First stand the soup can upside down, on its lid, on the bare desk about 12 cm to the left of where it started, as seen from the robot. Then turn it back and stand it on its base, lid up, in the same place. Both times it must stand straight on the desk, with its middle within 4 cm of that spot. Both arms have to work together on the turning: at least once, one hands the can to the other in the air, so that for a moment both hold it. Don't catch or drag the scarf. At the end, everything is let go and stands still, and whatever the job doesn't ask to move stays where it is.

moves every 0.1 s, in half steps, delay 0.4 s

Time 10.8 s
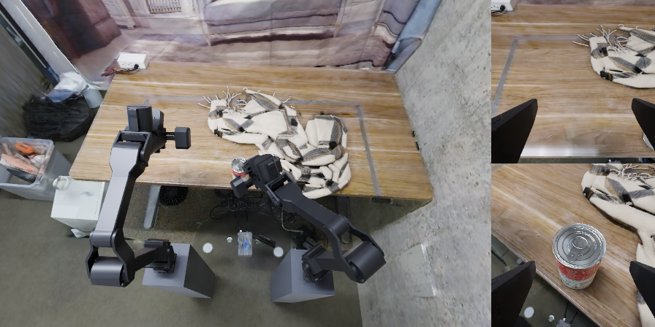C560 R501707361453559566582501557086 L438664373505564576600498495086

R492510508
R492510508
R490510510502500502500
R492508508
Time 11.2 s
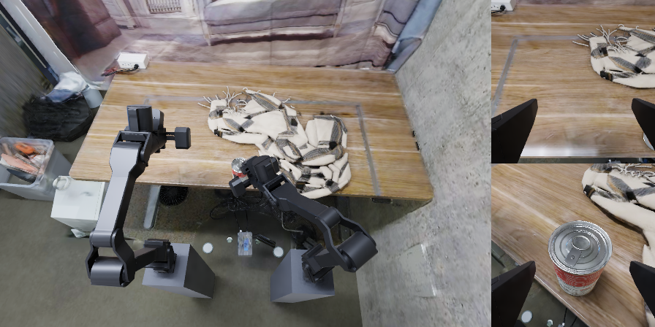C560 R499712364453558566582501558086 L438664373505564576600498495086

R492506506
R494510508
R496506508
R494504508502500502500
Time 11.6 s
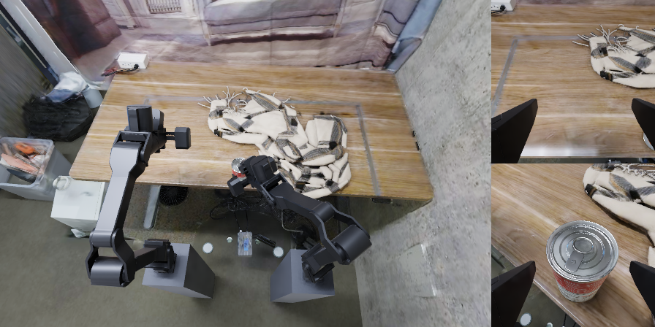C560 R497713365452557567582501558086 L438664373505564576600498495086

R494506508
R494504506
R496504504
R494504506502500502500
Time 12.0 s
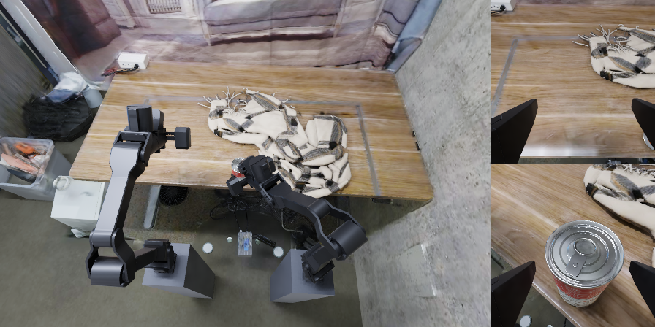C560 R496715366452557567582501558086 L438664373505564576600498495086

R496504504
R498504504
R496506504
R498502504
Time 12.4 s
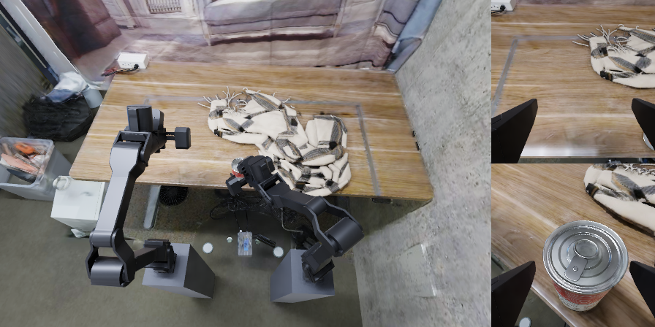C560 R495716368452556567582501558086 L438664373505564576600498495086

R496498504
R496504506
R496504506
R494502506
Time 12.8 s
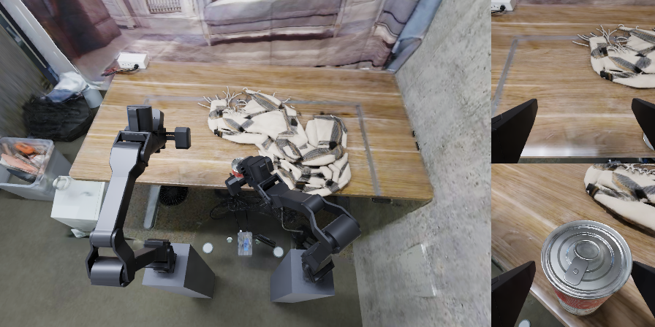C560 R495717368452556567582501558086 L438664373505564576600498495086

R494500506
R496502504
R496502504
R496504504
